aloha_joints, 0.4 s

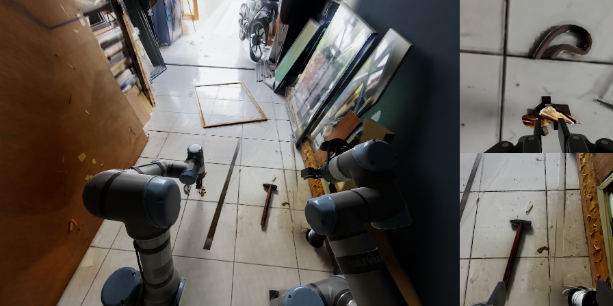R joints -72 -54 -112 -78 82 17, 377 -359 424, 46 0 -89, -1 -100 -1, 88. L joints -92 -109 -112 -49 90 -98, 532 155 55, 0 0 -100, 99 11 0, 20. Camera -80 -44 986, 70 4 -71, 9 -100 3
[-1.602, -1.910, -1.948, -0.856, 1.571, -1.717, 0.23, -1.254, -0.950, -1.948, -1.362, 1.432, 0.293, 1.00]

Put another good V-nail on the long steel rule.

[-1.553, -1.960, -2.007, -0.749, 1.571, -1.666, 0.23, -1.254, -0.950, -1.948, -1.362, 1.432, 0.293, 1.00]
